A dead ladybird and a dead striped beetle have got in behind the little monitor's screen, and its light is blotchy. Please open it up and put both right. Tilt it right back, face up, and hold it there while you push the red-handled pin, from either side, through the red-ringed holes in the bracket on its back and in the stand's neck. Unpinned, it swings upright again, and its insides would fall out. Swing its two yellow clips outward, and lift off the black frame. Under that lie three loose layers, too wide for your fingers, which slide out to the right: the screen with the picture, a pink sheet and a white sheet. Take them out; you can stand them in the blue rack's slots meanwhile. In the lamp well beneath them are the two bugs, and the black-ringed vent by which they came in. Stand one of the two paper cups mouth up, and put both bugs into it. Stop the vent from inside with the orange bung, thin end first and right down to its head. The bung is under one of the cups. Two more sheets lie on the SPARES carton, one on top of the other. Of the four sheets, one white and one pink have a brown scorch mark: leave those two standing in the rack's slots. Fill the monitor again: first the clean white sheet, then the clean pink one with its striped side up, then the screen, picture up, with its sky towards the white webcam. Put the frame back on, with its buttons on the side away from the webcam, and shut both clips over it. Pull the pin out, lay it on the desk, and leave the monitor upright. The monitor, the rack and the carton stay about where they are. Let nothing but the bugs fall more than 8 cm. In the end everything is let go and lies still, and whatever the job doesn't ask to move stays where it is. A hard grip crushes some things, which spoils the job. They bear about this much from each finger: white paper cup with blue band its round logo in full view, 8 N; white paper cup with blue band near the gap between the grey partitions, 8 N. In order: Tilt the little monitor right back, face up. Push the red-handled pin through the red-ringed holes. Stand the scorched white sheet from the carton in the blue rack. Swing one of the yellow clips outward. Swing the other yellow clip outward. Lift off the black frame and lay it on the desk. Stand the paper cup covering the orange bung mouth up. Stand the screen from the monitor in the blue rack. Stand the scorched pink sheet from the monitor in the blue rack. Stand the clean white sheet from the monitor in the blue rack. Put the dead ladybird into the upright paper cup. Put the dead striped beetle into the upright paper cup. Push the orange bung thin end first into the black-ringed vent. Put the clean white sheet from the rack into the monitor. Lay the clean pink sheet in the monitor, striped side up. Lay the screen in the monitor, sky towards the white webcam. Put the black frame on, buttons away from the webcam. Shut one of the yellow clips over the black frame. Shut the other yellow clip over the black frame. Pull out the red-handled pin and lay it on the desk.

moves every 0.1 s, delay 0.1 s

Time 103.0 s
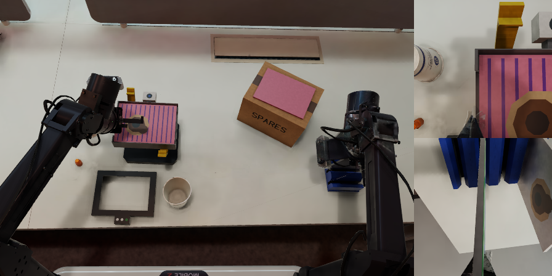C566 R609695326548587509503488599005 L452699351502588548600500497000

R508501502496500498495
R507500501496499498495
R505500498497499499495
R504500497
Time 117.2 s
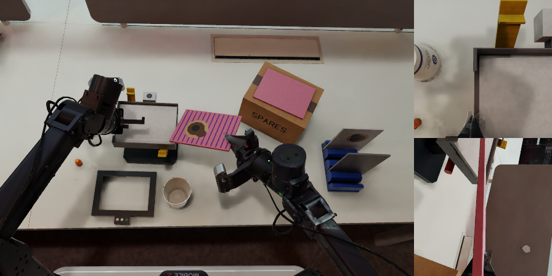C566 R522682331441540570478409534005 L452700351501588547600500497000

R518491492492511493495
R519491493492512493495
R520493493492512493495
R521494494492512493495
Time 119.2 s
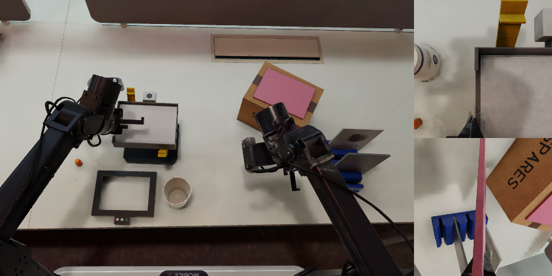C566 R562688327533588535489467594005 L452700351502588547600500497000

R528507511495510492496
R532510514494511491495
R535509514494510491496
R534508512495509491496
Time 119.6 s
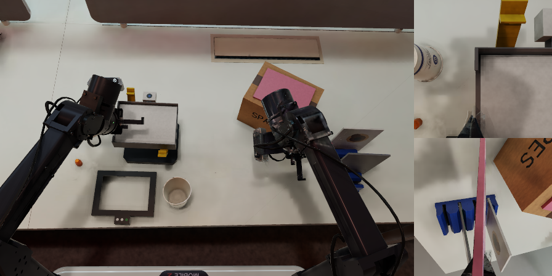C566 R572693333544587522499476597005 L452700351502588547600500497000

R534503508495505493495
R534500504496503495495
R534496502497501497495
R533496502497500498495
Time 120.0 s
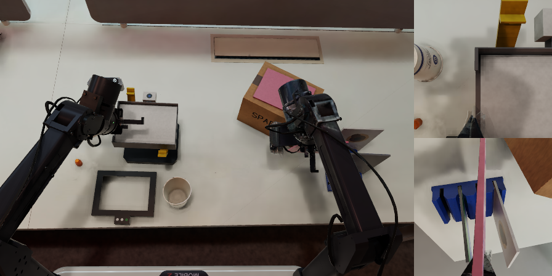C566 R582695335549586514504481598005 L452700351502588547600500497000

R531496502497499498495
R530497501497498499496
R529498501497498499495
R530499501497499499495
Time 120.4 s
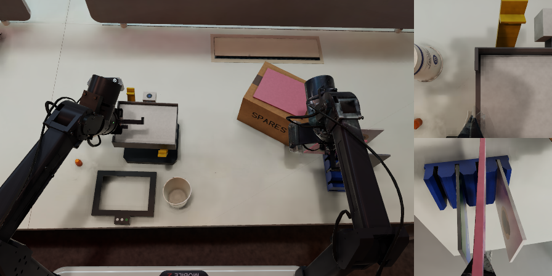C566 R594695336550586511504486599005 L452700351502588547600500497000

R527499501
R523498500498499500495
R519498500
R511498500
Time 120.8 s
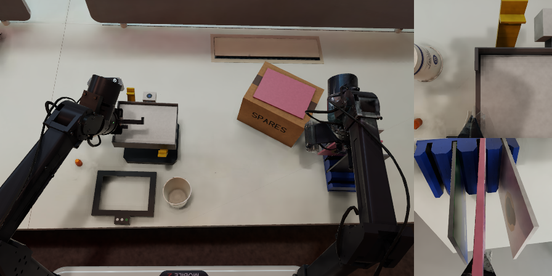C566 R605696336550586507504489599005 L452700351502588547600500497000

R509497501
R509498500499499499495
R510498500
R510497500
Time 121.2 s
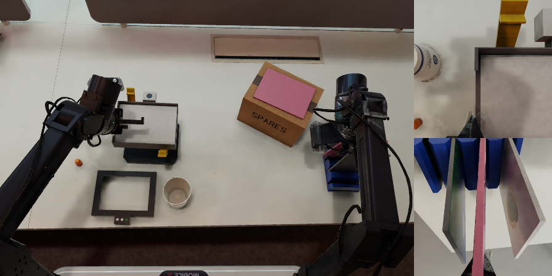C566 R607696336550586507503490600005 L452700351502588547600500497000

R510497500
R510497500500500499496
R509497500
R506497500
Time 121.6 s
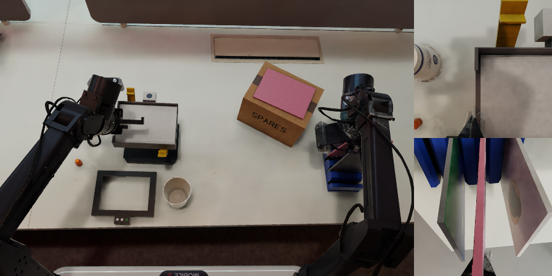C566 R611696336550586506503491600005 L452700351502588547600500497000

R503497500
R502497501
R502497501
R502496500
R502496500
R502496500
R502496500
R502496500
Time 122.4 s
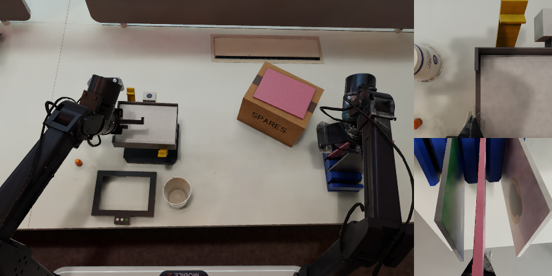C566 R611696336550586506503491600005 L452700351502588547600500497000

R501497499
hold
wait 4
R502505500498501500495 L507500497500502500500
R503511502496501500495 L513500495500504500500
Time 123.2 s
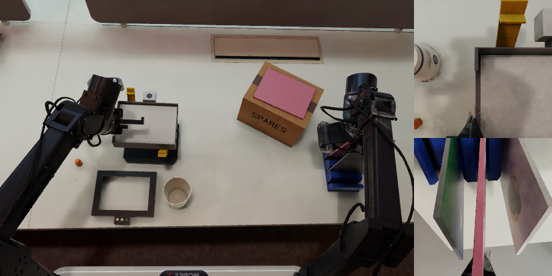C566 R611696336550586506503491600005 L452700350502588547600500497000

R503510502496501500495 L511500496500503500500
R502511502496500500496 L511500496500503499500
R502510503497500500495 L511501496500503499500
R502512503497501500495 L513501495500504499500
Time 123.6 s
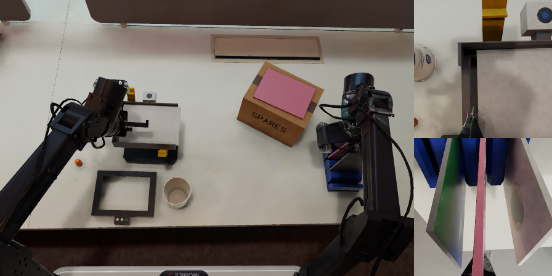C566 R612699337550587502503495600005 L455700349503588548600500494000

R502508503 L509500497
R501507502498500500495 L508500497
R502507502498500500495 L509500497500502499500
R502509503497500500495 L511500496500503499500
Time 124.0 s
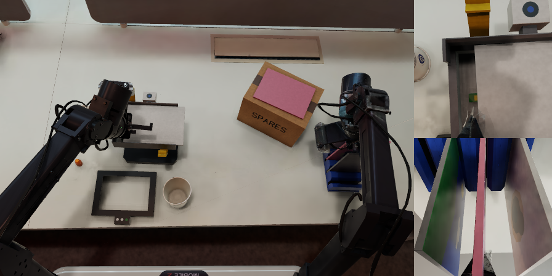C566 R612702338550587500503498600005 L458700348504588548600500491000

R502509503 L510500496
R501508502497500500496 L509500497500502499500
R501505501 L506500498
R501503500 L503500499
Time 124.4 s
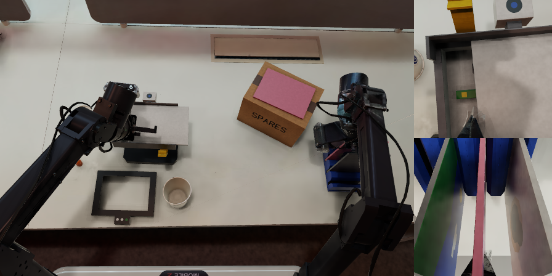C566 R612705339549587498503501600005 L460700347506588548599500488000

L503500499
R501502500 L503500499
R501502500 L503500499
L503500499
R501502500 L503500500
R501502499
R501502499
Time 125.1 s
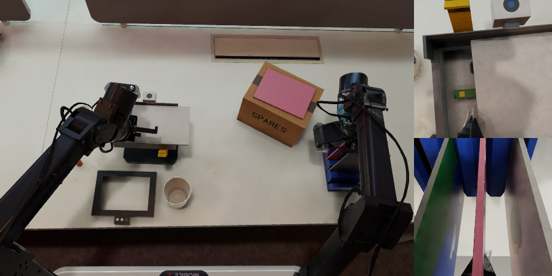C566 R612705339549587498503501600005 L461700347506588548599500488000

hold
hold
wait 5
R500501500500500501514
R500500500500500501514
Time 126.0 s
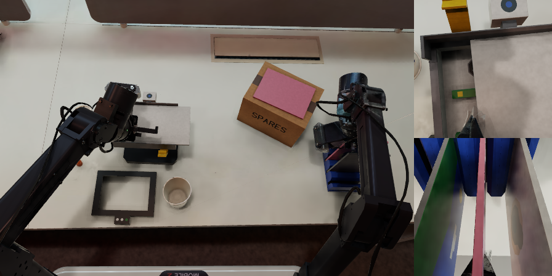C566 R612705339550587497503501600007 L461700347507588548599499487000

R499501500500500501511
hold
R498500501
hold
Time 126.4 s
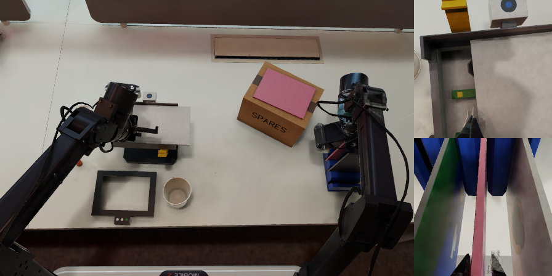C566 R613705338550587497503502600018 L461700347507588548599499487000

R498501501
R492487502505500500500
R485474502509500500500
R477471502512498502500
R473476502513496505500
R467491502512492510500
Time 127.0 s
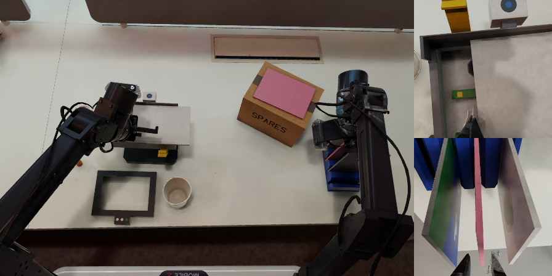C566 R607696338549587508500491600018 L461700347507588548599499487000

R461500504513489512500
R458502506514487513500
R458501508515486514500
R459501508515486514500
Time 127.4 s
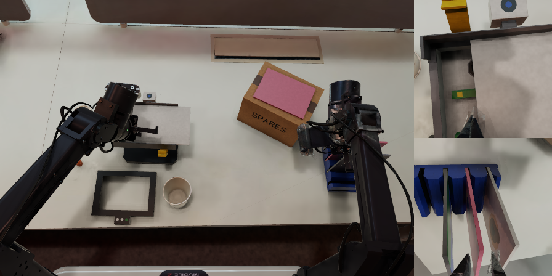C566 R595697337536590524490478597018 L461700347507588548599499487000

R458500508515486514500
R457500508515485514500
R457499508515485514500
R457498507515486514505
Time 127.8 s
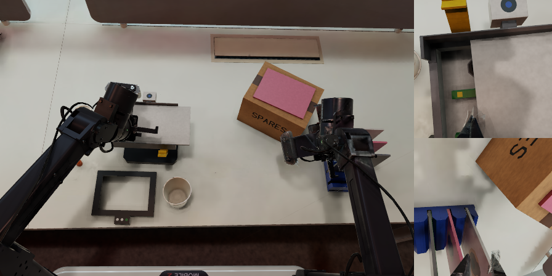C566 R579699338514588545478459588018 L461700347507588548599499487000

R456497507515486514505
R456497507515485514500
R456497507516485514500
R456496507516485514500
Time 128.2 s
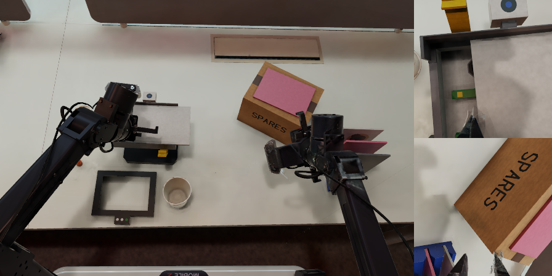C566 R565700338493581558471442576022 L461700347507588548599499487000

R456494507516485515500
R456493507515485515500
R455493506515485515500
R455493505515485515500
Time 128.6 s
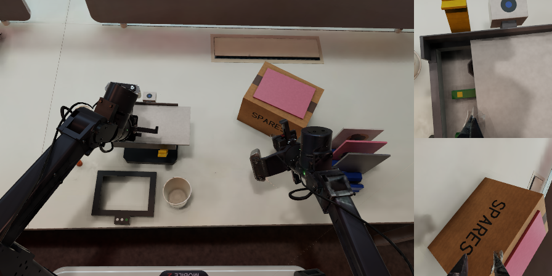C566 R552702338473570566469429563022 L461700347507588548599499487000

R456492504516485515500
R456490504516485515505
R455489503516485516505
R455489503516485516500
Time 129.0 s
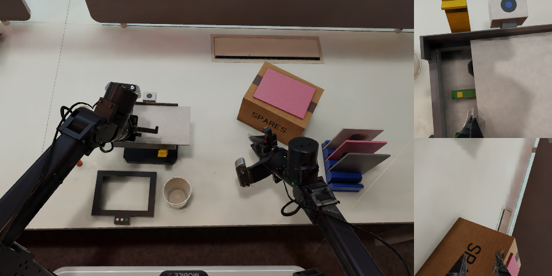C566 R536703339449551570473414543026 L461700347507588548599499487000

R456490502515485515500
R457489501515485515500
R457489500516484515500
R460488499515485514500
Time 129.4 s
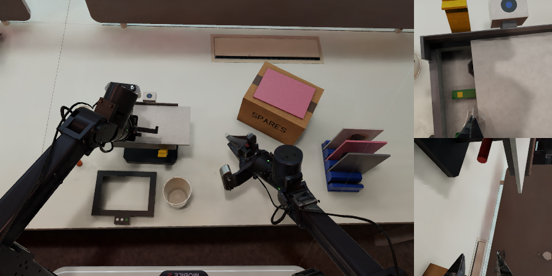C566 R521704339431531566481405526026 L461700347507588548599499487000

R466487499513487513500
R472487498511489511500
R482488497508492508500
R484489496507493507500
